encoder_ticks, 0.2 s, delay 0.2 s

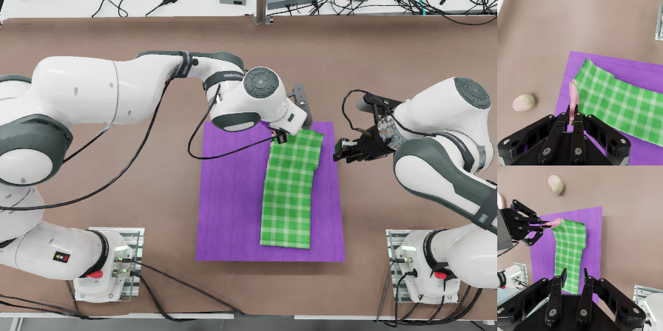R joints 25 -43 20 -159 36 129 23, 235 -213 274, 2 35 -94, -4 -94 -35, 40. L joints -14 28 -47 -109 33 140 -1, 365 -58 187, 15 -23 -96, -97 -20 -11, 12. Camera -39 31 1042, 32 2 -95, 0 -100 -2
2335,1563,2280,236,2462,3511,2312,40,1885,2364,1514,806,2429,3639,2034,12

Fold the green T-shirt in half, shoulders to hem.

2335,1563,2280,236,2462,3511,2312,40,1961,2082,1411,603,2342,3744,2053,0
